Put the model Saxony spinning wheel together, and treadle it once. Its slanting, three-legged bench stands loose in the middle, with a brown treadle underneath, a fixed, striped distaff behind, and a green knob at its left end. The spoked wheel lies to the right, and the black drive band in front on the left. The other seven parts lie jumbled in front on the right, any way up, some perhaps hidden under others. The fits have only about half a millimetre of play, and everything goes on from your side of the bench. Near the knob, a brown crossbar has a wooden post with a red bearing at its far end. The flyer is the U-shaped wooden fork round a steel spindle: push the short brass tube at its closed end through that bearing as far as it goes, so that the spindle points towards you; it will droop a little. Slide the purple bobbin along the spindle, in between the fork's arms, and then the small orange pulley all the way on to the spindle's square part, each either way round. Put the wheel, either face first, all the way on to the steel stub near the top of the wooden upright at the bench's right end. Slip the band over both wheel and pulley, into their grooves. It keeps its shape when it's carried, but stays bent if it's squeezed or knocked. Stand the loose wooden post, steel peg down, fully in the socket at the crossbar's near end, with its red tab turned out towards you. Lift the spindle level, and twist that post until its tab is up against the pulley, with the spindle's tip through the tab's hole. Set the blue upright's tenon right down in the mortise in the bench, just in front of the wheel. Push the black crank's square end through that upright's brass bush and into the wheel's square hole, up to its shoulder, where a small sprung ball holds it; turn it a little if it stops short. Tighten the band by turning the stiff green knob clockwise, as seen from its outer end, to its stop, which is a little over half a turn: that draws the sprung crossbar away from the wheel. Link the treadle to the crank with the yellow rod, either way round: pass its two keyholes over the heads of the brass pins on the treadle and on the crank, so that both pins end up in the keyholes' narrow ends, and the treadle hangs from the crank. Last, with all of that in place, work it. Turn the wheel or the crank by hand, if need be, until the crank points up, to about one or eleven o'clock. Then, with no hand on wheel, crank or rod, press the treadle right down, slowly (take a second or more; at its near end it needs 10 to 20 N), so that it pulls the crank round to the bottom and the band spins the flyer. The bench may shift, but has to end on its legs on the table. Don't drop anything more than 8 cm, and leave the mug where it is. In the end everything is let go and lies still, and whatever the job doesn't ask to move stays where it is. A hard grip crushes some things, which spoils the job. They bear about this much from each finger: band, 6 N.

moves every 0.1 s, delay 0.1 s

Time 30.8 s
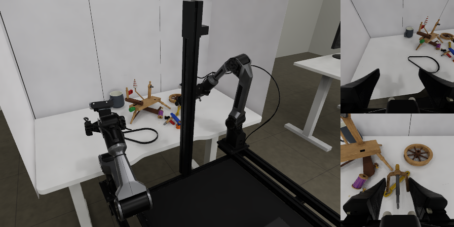C530 R514656558449565556579510561053 L436626447467554577593504537100

R432470486492485505490 L463481518504488507500
R434469480492484504490 L451472528506486511500
R436469476492484504490 L448468533507486513500
R440468471493484504490 L453468539507491514500
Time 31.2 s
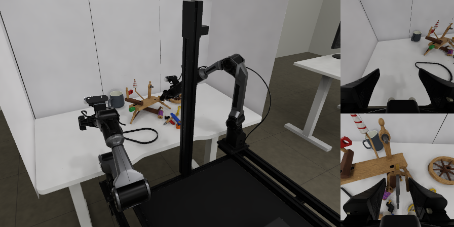C530 R491646555437566541567520572053 L425621453455549574588510547100

R442467468493484504490 L458468544508494515500
R448470468493485504490 L468470551508501515500
R452472469493486504490 L475473556508505515500
R460481479495489503490 L487480561507511513500
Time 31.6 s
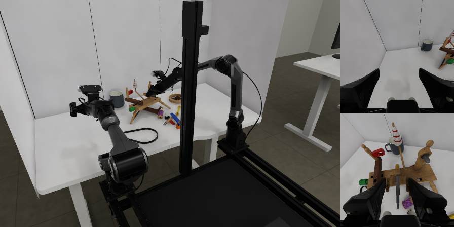C530 R472637546428565525553528580053 L412613467444537574583521553100

R465488488497492502490 L495486564506515512500
R479494495499495501490 L509497567505521508500
R490496497 L519506569504525505500
R497495497 L529514563503527500500
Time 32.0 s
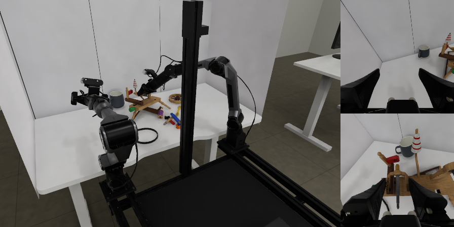C530 R462635542426565516546532582053 L409612486453529583587529539100

R499494498 L527513544502522498500
R499493498 L535521542500525494500
R499494498 L545532538496529490500
R499494498 L554541538494533486500
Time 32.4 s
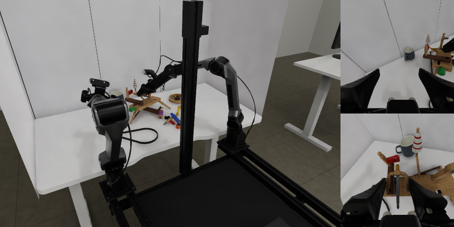C530 R461635542426565516546532583053 L419620502477530593595527514100

R499495498 L561549526491535480500
R500496499 L564548516490535478500
R500497500 L545530507493523483500
R500498500 L523513503497512491500
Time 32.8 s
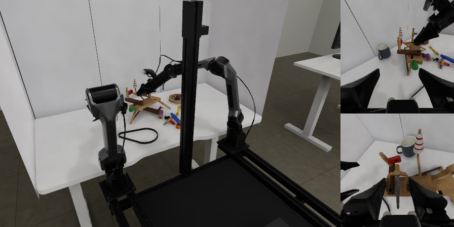C530 R461635542425565515545532583053 L437636510519541589597507476100

R501498500 L507500502500504496500
R501498500 L502497503
L501498503
L500498502
